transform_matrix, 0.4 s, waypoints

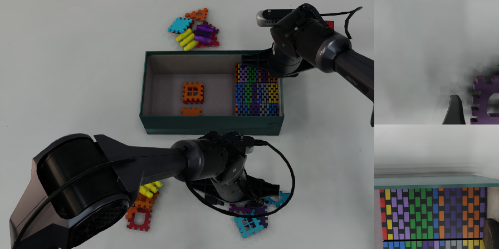R 448 -91 77, 24 0 -97, -1 -100 0, 2. L 187 -1 24, -6 -15 -99, -11 -98 15, 58. Camera -12 24 856, 40 9 -91, 3 -100 -8
right matrix: 0.972 -0.013 0.235 0.448 -0.012 -1.000 -0.005 -0.091 0.235 0.002 -0.972 0.077; gripper: 0.002
left matrix: 0.993 -0.108 -0.056 0.187 -0.115 -0.983 -0.146 -0.001 -0.039 0.151 -0.988 0.024; gripper: 0.058

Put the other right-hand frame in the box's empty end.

right matrix: 0.972 -0.012 0.235 0.448 -0.011 -1.000 -0.005 -0.091 0.235 0.002 -0.972 0.077; gripper: 0.000
left matrix: 0.991 -0.123 -0.053 0.186 -0.130 -0.981 -0.147 -0.005 -0.033 0.153 -0.988 0.020; gripper: 0.059
